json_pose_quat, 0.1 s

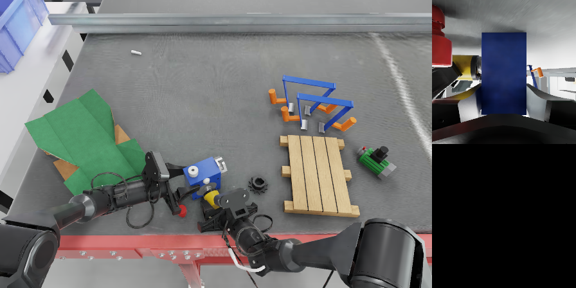R 299 -33 38, 78 41 -47, -32 91 26, 42. L 357 27 74, 32 -89 -32, 94 33 0, 54. Camera 0 -9 746, 57 -5 -82, -10 -99 -1
{"right": {"position": [0.299, -0.033, 0.038], "rotation": [0.475, -0.078, 0.854, 0.197], "gripper": 0.042}, "left": {"position": [0.357, 0.027, 0.074], "rotation": [0.476, 0.470, 0.664, -0.336], "gripper": 0.054}}

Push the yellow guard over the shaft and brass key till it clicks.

{"right": {"position": [0.315, -0.028, 0.045], "rotation": [0.482, -0.077, 0.849, 0.200], "gripper": 0.000}, "left": {"position": [0.349, 0.024, 0.067], "rotation": [0.464, 0.481, 0.663, -0.338], "gripper": 0.013}}
